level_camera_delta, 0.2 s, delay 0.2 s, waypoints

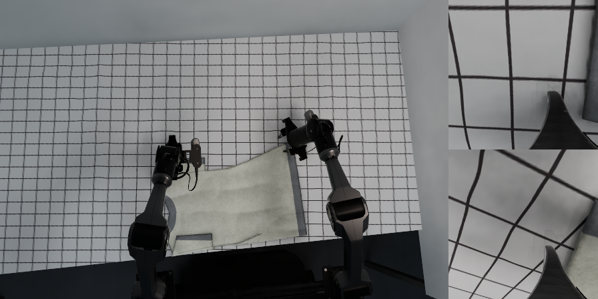R 199 1431 226, -35 93 -5, 40 10 -91, 41. L -170 1439 176, -2 100 9, 5 9 -99, 42. Camera 1461, 0 99 14, 100 0 0

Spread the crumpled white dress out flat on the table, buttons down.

R501521495498500499501 L502515498498499499501
